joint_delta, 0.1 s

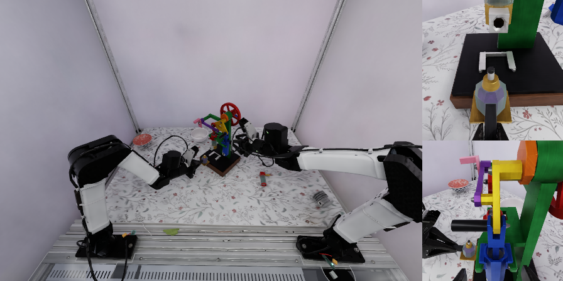R joints 42 86 50 21 -9 -2, 346 -86 239, 65 71 -25, 74 -67 1, 46. L joints -40 111 40 47 2 2, 358 90 74, 68 -62 -39, -68 -73 -2, 10. Camera -176 4 666, 77 2 -64, 1 -100 -2

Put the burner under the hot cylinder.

R500500500500500500501 L478540498618475473490
